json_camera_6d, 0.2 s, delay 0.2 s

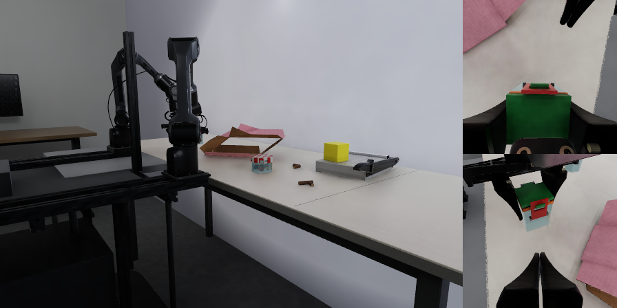R -196 -58 1397, -25 50 83, 94 -6 32, 0. L -241 -64 1498, 13 99 0, -76 10 -64, 55. Camera 271, -1 -98 -18
{"right": {"position": [-0.196, -0.058, 1.397], "rotation": [-0.215, -0.864, 0.455, 0.944, -0.065, 0.324], "gripper": 0.000}, "left": {"position": [-0.241, -0.064, 1.498], "rotation": [0.636, -0.079, -0.767, -0.761, 0.102, -0.641], "gripper": 0.055}}

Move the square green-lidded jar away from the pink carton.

{"right": {"position": [-0.196, -0.058, 1.397], "rotation": [-0.216, -0.864, 0.455, 0.944, -0.065, 0.324], "gripper": 0.000}, "left": {"position": [-0.252, -0.079, 1.533], "rotation": [0.860, -0.109, -0.499, -0.478, 0.171, -0.861], "gripper": 0.048}}
